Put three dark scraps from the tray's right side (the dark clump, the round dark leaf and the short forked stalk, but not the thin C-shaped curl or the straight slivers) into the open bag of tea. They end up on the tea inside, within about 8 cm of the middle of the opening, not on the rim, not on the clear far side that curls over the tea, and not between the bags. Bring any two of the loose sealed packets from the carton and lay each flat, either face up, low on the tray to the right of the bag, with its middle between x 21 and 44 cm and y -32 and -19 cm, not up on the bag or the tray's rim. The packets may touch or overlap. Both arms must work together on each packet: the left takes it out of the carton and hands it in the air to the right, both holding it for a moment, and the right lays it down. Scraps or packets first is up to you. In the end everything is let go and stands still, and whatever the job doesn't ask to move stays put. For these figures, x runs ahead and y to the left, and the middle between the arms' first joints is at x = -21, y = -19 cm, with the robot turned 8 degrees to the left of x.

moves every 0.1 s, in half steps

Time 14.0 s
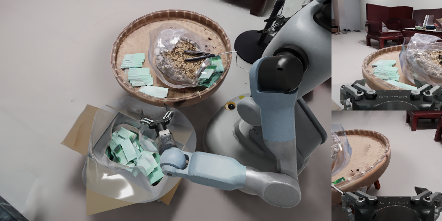C563 R628711487430556544555503583104e717675371 L485713369472526592596500529104e591677275

R482500500496502498500
R463500500492504497500
R428494499488504495500e593458620
R408494497484504493500e655394723
R394512481474504482460e630384810
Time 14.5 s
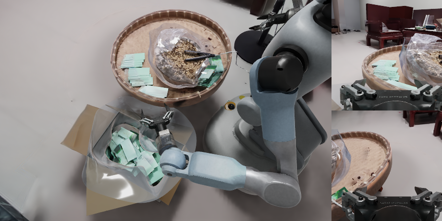C563 R616709490433560543560509579100e729671394 L485713369472526592596500529104e591677275

R381518475468508478460e550414858
R378520478463514469460e461464871
R384522481460518460460e374522848
R400522485463522450464e311556805
R413520491462522443476e266562765
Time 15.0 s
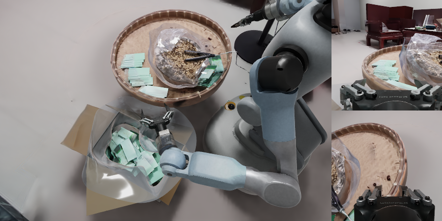C563 R591711487443575534571523567034e722670447 L485713369472526592596500529104e591677275

R417514492465522441490e263466780
R415502494466520442500e266370780
R429506503468522438500e272294757
R443512520468530435500e276280709
R451532535470536434500e277302655
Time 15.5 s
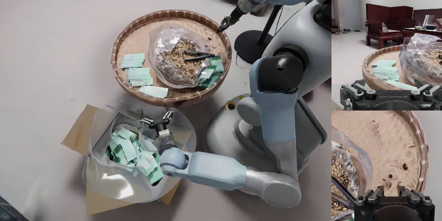C563 R572715479468594513582521554029e686661485 L485713369472526592596500529104e591677275

R448544544475538437500e286340604
R455564552485532452500e337408550
R466578543495520475500
R487586509492512488500
R490574498493508492500
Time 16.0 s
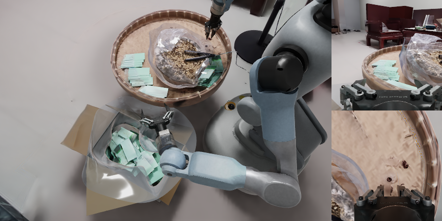C563 R563732484497600504593501536029e655647495 L485713369472526592596500529104e591677275

R494552500496506495500
R496538498496504495500
R497520500e490496501
R500508500e494492502
hold
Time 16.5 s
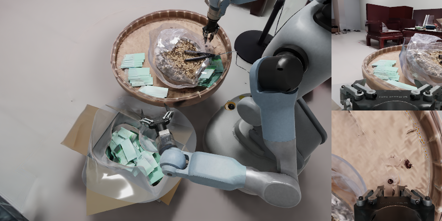C563 R563739484500600502594500534029e652649495 L485713369472526592596500529104e591677275

hold
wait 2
R500514503
R501528504
R504536502
R504536499
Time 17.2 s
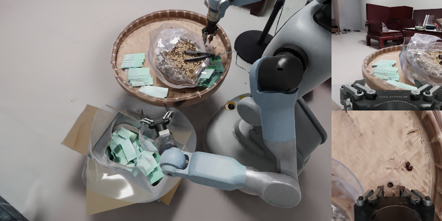C563 R563742485499600502594500534029e651650494 L485713369472526592596500529104e591677275

R502526499
R503516497
R500510497
R500510497
R500508497500498500477
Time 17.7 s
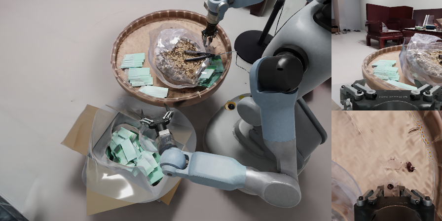C563 R563746485499600502594500534025e651651494 L485713369472526592596500529104e591677275

R502506499500498500477
R502504496500500500485
R502502496500500500495
R503502497500500500495
R502502499500500500494
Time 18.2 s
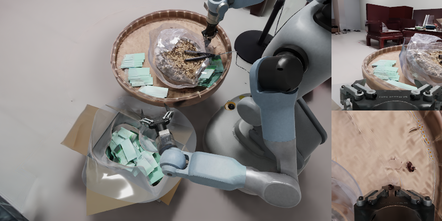C563 R562746485499600502594500534012e651651494 L485713369472526592596500529104e591677275

hold
hold
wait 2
R502476496500498503490
R501450492500498506490
R494402487500496513490
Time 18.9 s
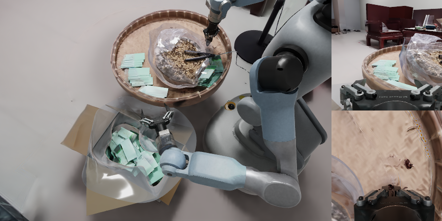C563 R564740483497600501594503535012e654650495 L485713369472526592596500529104e591677275

R489372481500496516490
R470368465501494520490
R451376452501490526490
R427408434502488527490
R405434426504490529490
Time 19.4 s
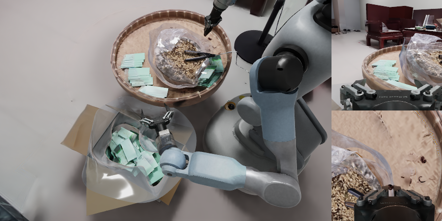C563 R552714472477597501589520540012e656643496 L485713369472526592596500529104e591677275

R392466411501488526490
R389480416501488526490
R394506420501488523490e429548476
R403524427501490520490e434556470
R429554445498494513490
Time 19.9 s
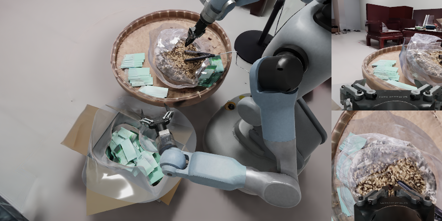C563 R525713452457590500579538549012e640651492 L485713369472526592596500529104e591677275

R454572471498498507490
R479570491
R493552495
R496522501
R499508498
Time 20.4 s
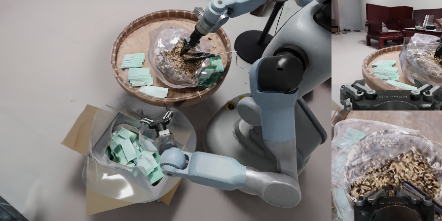C563 R521726450455590499578540548012e637658489 L485713369472526592596500529104e591677275

R496498498
R496496498
R496496498
R497498500
R497498500
hold
R500498500501498502523
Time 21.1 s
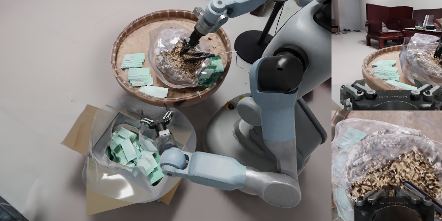C563 R520726450455589499578540549013e637658489 L485713369472526592596500529104e591677275

R500498500501498502523
R501500502500500500519
R501500502500500500506
hold
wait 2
R503476500
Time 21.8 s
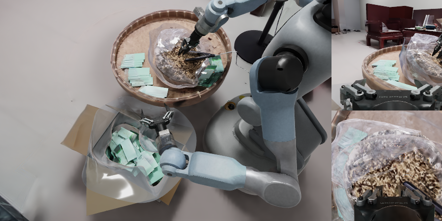C563 R521725450455589499578540549033e638657489 L485713369472526592596500529104e591677275

R507452499
R528424518500498497500
R551414535501498492500
R570438566501498489500
R581470578501496486500
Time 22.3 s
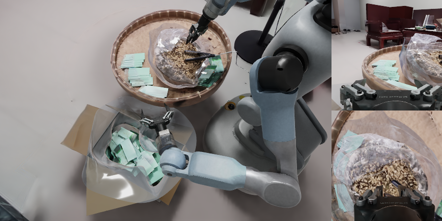C563 R533711458462592497579534551033e646648494 L485713369472526592596500529104e591677275

R594496591501498483500
R591498588501496483500e576484511
R594502591501496483500e572482507
R591504588500498484500
R588522590503498479500
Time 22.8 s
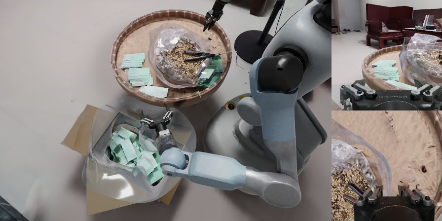C563 R557711481477597497581521555033e663643497 L485713369472526592596500529104e591677275

R583540590503498476500
R562572576505498475500e501482504
R547594567509500474500e477488504
R525596542509498477500
R508588525506500482500
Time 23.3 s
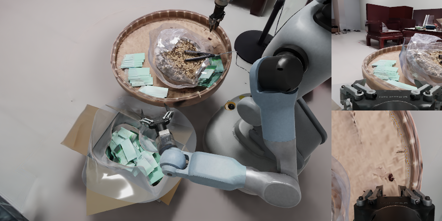C563 R570730497497600503582500557033e662641497 L485713369472526592596500529104e591677275

R499568511502500487500
R501550507502500490500e464488502
R500524503e477478504
R501506504
R498500501
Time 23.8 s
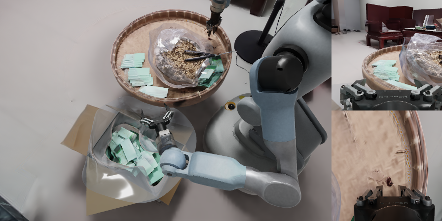C563 R570738498503600505582495558033e655641497 L485713369472526592596500529104e591677275

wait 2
R498514501
R497528500
R502536499
R503534497e487494500
R502522499e489486502
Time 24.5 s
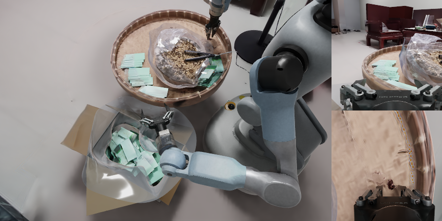C563 R569745498503600504582495557033e654642497 L485713369472526592596500529104e591677275

R501510504
R498506501
R500508500
R502506499500500500472
R502506499500500500472e496492501
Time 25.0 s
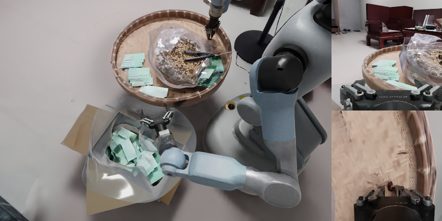C563 R569746499503600505582495557018e653641497 L485713369472526592596500529104e591677275

R502504499500500500481e496492501
R500500500500500500494
R502500499500500500494
R502500499500500500494
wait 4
R499474496498502504490
R501448492498502507490
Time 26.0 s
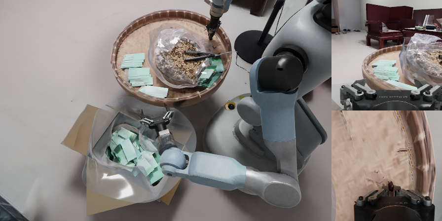C563 R570743498501600504582497557012e655638497 L485713369472526592596500529104e591677275

R494404487496502514490
R490376477493502519490
R469372461495502525490
R453382443497502527490
R430418418495500525490
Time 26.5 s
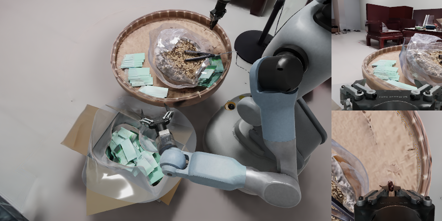C563 R563716488483598499583515553012e664630498 L485713369472526592596500529104e591677275

R412444410497502524490
R401474398497500521490e442542497
R400490399499500520490e430560492
R402502395497502518490
R401498398497502518490
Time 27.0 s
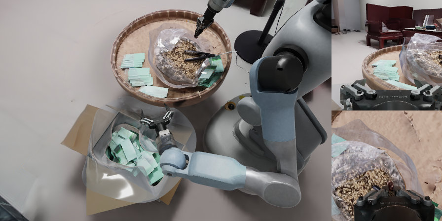C563 R538710465465593499581531550012e650639497 L485713369472526592596500529104e591677275

R402512408499502517490e418564475
R404528419499502517490e420578466
R429560445497502508490
R444574474498500504490
R466568497
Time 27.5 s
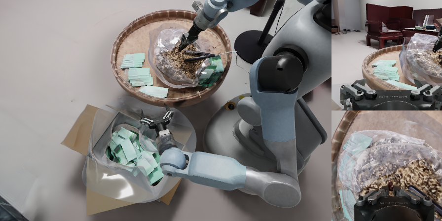C563 R518721451455589499577540549012e634652490 L485713369472526592596500529104e591677275

R483554502e493540482
R493526504e501528489
R499510496
hold
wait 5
R500500500500500500514
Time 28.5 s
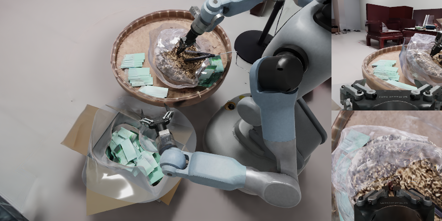C563 R516726451455589499578539549012e633656488 L485713369472526592596500529104e591677275

R500500500500500500514
R500500500500500500512
hold
hold
hold
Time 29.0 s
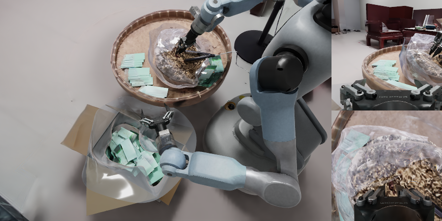C563 R516726451455589499578539549024e634655489 L485713369472526592596500529104e591677275

hold
R509480498
R519458494
R544430502502492499500
R567416508502484496500
R591436530505470490500
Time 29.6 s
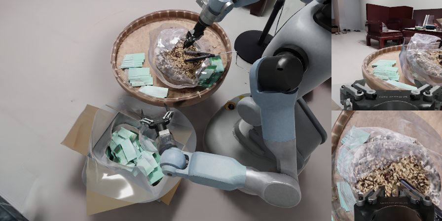C563 R528713451459591495574536557024e641650493 L485713369472526592596500529104e591677275

R605464539507460486500e585466525
R614488553508458485500e588468519
R610496551507456486500
R609502554507458484500
R610504551507458484500
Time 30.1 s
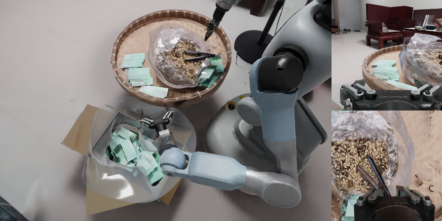C563 R555712462476596487550524583024e659636496 L485713369472526592596500529104e591677275

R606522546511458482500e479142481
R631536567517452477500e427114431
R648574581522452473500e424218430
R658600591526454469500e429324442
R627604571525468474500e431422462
